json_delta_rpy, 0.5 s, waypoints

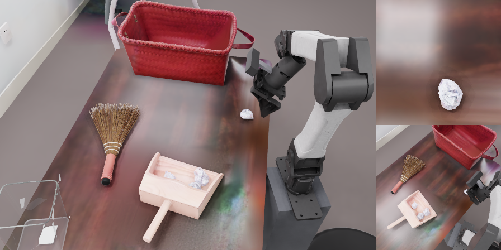R 38 -241 67, 49 -10 -87, -29 -96 -5, 58. Camera 358 516 837, -8 -68 -73, -99 11 0

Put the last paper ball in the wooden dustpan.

{"arm": {"position": {"x": -4.0, "y": -8.8, "z": 4.0}, "rotation": {"roll": -0.8, "pitch": 0.3, "yaw": -0.7}}}
